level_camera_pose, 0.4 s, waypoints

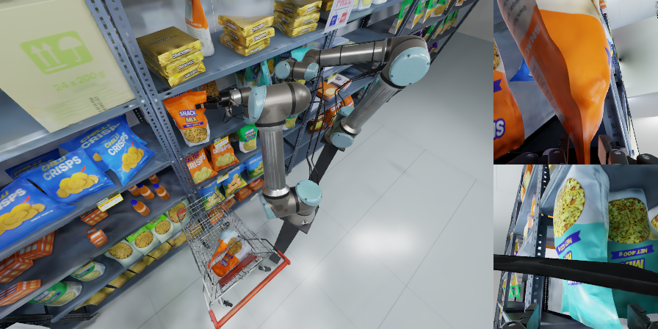R 293 592 1181, 41 31 86, -90 0 43, 87. L -241 603 798, -93 -3 -36, 35 -27 -90, 33. Camera 844, 0 81 59, 100 0 0
R573648545541531586410500543087 L440651450407497464535473410033

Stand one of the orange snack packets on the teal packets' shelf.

L437656449408498461539482410000
